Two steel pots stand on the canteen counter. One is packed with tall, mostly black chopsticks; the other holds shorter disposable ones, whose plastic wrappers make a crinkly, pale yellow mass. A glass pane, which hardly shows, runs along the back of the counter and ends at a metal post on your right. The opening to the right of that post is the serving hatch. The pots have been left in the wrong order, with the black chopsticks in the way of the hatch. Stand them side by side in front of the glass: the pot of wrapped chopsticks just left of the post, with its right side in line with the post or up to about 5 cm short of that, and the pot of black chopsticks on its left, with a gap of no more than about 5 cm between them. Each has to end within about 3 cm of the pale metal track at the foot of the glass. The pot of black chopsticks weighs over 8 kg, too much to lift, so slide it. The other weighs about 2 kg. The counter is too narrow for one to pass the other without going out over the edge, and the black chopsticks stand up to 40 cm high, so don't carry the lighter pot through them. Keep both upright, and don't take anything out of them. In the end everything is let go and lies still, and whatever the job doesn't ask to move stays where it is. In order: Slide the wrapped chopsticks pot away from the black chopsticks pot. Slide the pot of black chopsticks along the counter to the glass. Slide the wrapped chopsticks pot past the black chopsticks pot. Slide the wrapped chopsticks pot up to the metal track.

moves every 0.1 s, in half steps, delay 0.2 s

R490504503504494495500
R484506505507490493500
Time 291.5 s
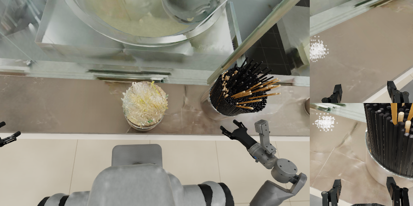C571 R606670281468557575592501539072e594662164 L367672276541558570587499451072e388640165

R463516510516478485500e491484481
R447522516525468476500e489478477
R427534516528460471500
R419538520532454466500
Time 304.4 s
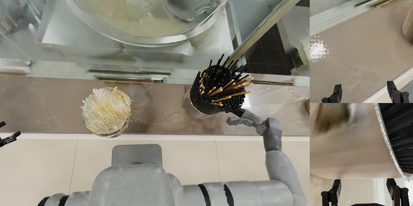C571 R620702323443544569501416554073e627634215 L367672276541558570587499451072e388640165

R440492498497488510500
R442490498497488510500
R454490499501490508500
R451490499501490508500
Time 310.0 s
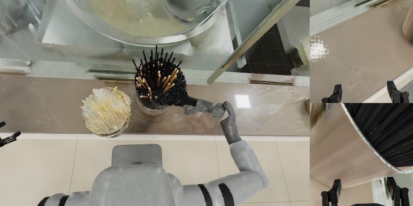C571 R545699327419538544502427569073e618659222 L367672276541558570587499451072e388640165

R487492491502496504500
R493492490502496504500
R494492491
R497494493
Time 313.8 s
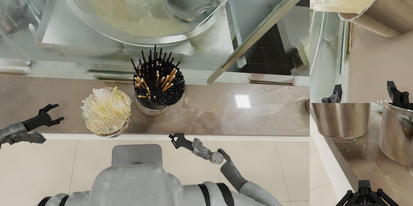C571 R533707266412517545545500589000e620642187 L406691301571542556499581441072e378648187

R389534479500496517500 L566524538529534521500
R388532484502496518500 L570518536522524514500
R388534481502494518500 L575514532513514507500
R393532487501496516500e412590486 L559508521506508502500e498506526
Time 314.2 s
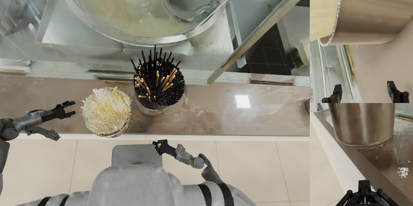C571 R511714260409506542542507590000e609661182 L419698308576544547473588461072e375651198

R399528493501498513500e412576488 L541504512e495494516
R410524504500500507500 L516504505
R420522509 L507500500
R445514512
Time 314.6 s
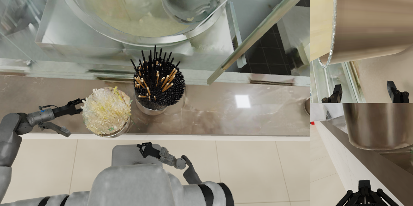C571 R491721258408498539539510592000e594676180 L428699311578544545471589464072e375653202

R464508509
R484504505 Le496486502
R492500501 Le496486502
L500504497
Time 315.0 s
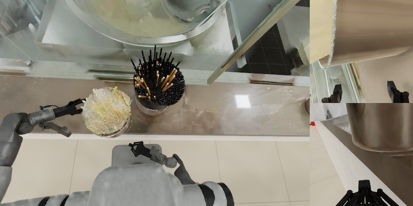C571 R483723259408498540539510591000e587682181 L428699311578543546472589464072e375652202

hold
hold
hold
hold
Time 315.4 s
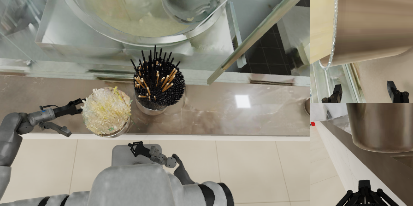C571 R482723259408498540539510591000e587682181 L428699311578544545471589464072e375651202

hold
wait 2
L510504503
R502502501 L523510506
L543514509
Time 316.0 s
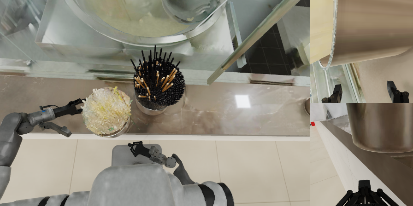C571 R482723259408498540539510591000e587682181 L429700311577544545471589464072e375652203

R502504501 L559520511
L554512500498508496500
R501502498 L541504488495516494500
L538500478485532489500
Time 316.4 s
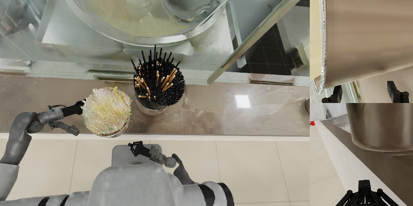C571 R483724260408498540539510591000e587682182 L438703312579544544471589464072e376656206

L551498463478546486500
R501496498 L557498459478542489500
R504494498500498503500 L559496459480534490500
R509488494 L564498450481524492500
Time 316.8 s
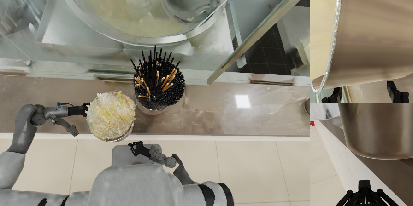C571 R483723259408498540539510591000e587682181 L447703305590541516468585459072e377658216

R514486491 L563498447483518493500
R526484477 L559500442486510492500
R538486468 L559500442489502495500
R554490463498496499500 L563500444492500494500
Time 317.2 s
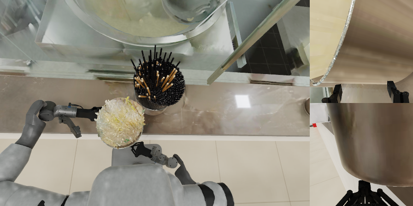C571 R485720257408496539538510592000e590679181 L459703295593536500468582453072e378657220

R564492462498492499500 L566498446496502495500
R569492466501490498500 L570498452498502496500
R571490470503490500500e543460502 L572496456496500495500
R574490477502492501500e538462503 L573494461497498493500e515532479
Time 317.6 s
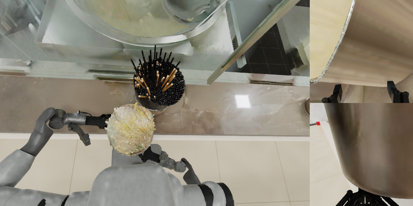C571 R498720249406499535534511593000e599671179 L472704286594535499470581449072e378659216

R575490482502494501500 L572494466499498494500e520538480
R575492488503500502500 L573494471499498494500
R576492491503504502500 L575494475498498496500
R578492497502510501500 L576494481498496496500
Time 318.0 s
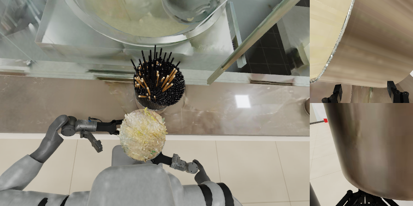C571 R513720245405498531530511595000e607663180 L485704280594533501473581448072e380664212

R576492501502514501500 L575494485500494497500
R577492506502518501500e504472478 L576494491500494497500
R577492509502520501500e497478473 L575492495500492497500e546556494
R576492518503522502500 L575492502501492498500e552558496
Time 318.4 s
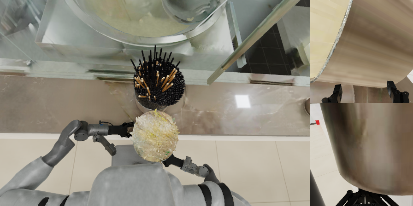C571 R529720245408499539539511591000e611657180 L500704278594532506476580446072e386672212

R574494521504520501500 L574490507501492498500
R574494524503518500500 L573492508501492498500
R574492527502518501500e486496478 L573492511501492498500
R572492530503518500500e478504472 L573492516500494497500
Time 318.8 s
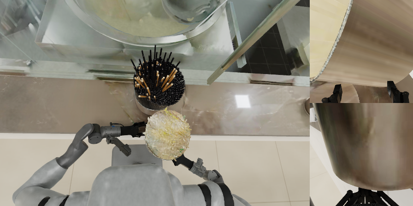C571 R545720249415498553553511584000e611653176 L514704280593533513479581445072e396682212

R573492536503520500500 L572492517500494497500
R573492538503516500500 L569494520500494500500
R569494538503514500500e489512492 L570494523500494500500
R568492539504516498500e482516487 L570494526500494497500e572532520
